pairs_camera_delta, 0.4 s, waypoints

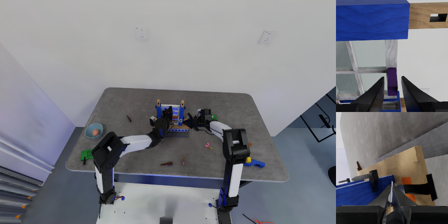R 110 74 981, -75 4 66, 47 74 49, 0. L 17 -17 852, 30 -73 61, 1 -64 -77, 22. Camera 890, 1 -64 -77

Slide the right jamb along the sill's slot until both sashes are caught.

R: position x=+18 y=-1 z=-10 rotation rx=-0.3 ry=-0.7 rz=-0.2 | L: position x=-7 y=+15 z=-12 rotation rx=+0.1 ry=-0.1 rz=+0.2 grip=+1
